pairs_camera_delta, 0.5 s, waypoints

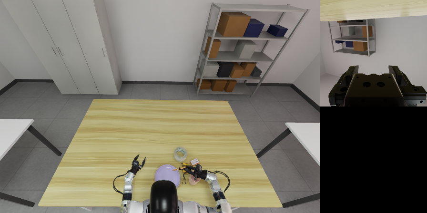R 166 403 879, -93 -29 24, -37 58 -73, 15. L -142 392 1031, 41 -63 66, -91 -33 26, 53. Camera 1144, 2 -71 -71

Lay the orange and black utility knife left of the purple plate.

R: position x=-82 y=+5 z=+26 rotation rx=-2.9 ry=-17.4 rz=-11.0 grip=-15 | L: position x=+26 y=+27 z=-45 rotation rx=-5.2 ry=+18.6 rz=+13.7 grip=-1
